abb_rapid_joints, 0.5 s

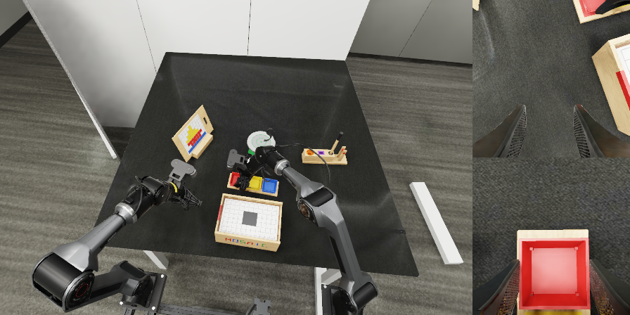R joints 37 141 -121 19 57 -58, 427 41 33, 6 43 -90, 99 -13 0, 58. L joints -20 68 -46 1 43 -1, 266 208 189, 43 -20 -88, -41 -91 1, 39. Camera -137 33 999, 57 2 -82, 6 -100 2
T_ROB_R: MoveAbsJ [37.1,140.6,-120.6,19.1,56.9,-57.6], vmax, fine, tool0;
T_ROB_R: g_MoveTo 58.1;
T_ROB_L: MoveAbsJ [-20.2,68.5,-46.3,1.0,43.0,-1.0], vmax, fine, tool0;
T_ROB_L: g_MoveTo 38.8;

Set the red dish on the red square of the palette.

T_ROB_R: MoveAbsJ [36.9,140.8,-120.2,19.6,56.4,-58.0], vmax, fine, tool0;
T_ROB_R: g_MoveTo 23.0;
T_ROB_L: g_MoveTo 34.7;
